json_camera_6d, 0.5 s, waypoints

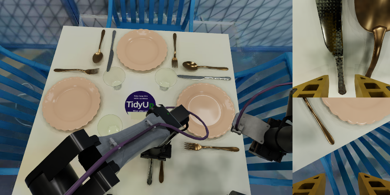R 316 122 531, 6 23 97, 48 -86 17, 34. L 22 199 641, -5 60 80, 99 13 -3, 25. Camera 698, 0 -38 -92
{"right": {"position": [0.316, 0.122, 0.531], "rotation": [-0.878, -0.452, 0.159, 0.475, -0.863, 0.173], "gripper": 0.034}, "left": {"position": [0.022, 0.199, 0.641], "rotation": [0.118, -0.788, 0.604, 0.992, 0.126, -0.029], "gripper": 0.025}}

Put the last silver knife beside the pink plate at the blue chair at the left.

{"right": {"position": [0.316, 0.121, 0.531], "rotation": [-0.878, -0.452, 0.157, 0.475, -0.863, 0.173], "gripper": 0.034}, "left": {"position": [0.018, 0.210, 0.653], "rotation": [0.100, -0.765, 0.637, 0.994, 0.098, -0.038], "gripper": 0.025}}
